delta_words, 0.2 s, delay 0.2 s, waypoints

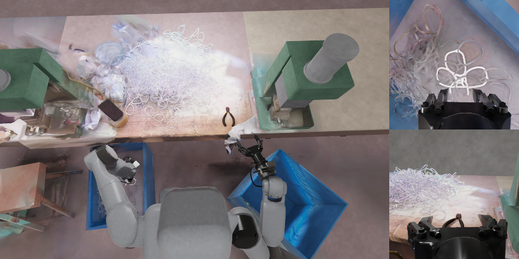R 260 1010 346, -32 25 91, 95 2 32, 88. L -505 1539 194, -31 95 -3, 73 22 -64, 44. Camera 1154, 0 94 35, 100 0 0

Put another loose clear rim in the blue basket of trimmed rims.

L right 20 up 20 away 10 tipaway 0 close 13
